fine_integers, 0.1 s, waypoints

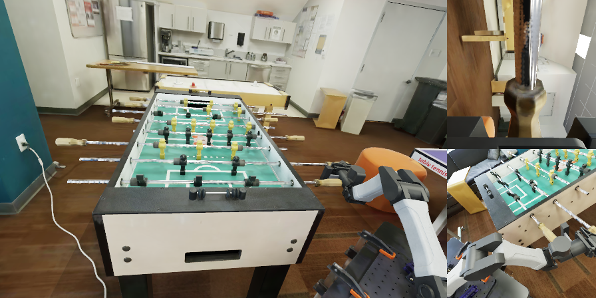R 457 -513 74, 75 -66 4, -3 2 100, 30. Camera 162 610 607, 64 -60 -47, -63 -76 11
45689,-51289,7409,14371,6461,6829,2958

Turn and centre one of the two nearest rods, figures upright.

45526,-50858,7373,14374,6731,7156,6274
